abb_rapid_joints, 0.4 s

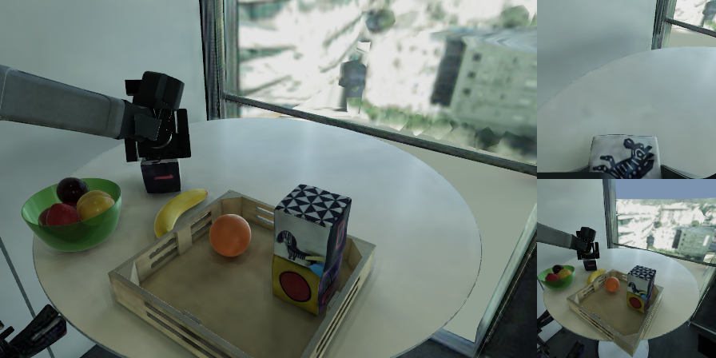R joints 8 140 113 -5 -37 -20, 610 179 78, 58 69 -43, 76 -65 -3, 74. Camera 152 -406 433, 73 48 -50, 56 -83 2
MoveAbsJ [8.2,140.4,112.6,-5.1,-36.9,-19.6], vmax, fine, tool0;
g_MoveTo 74.0;

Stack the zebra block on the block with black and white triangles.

MoveAbsJ [8.2,140.4,112.7,-5.3,-36.9,-19.6], vmax, fine, tool0;
g_MoveTo 52.9;
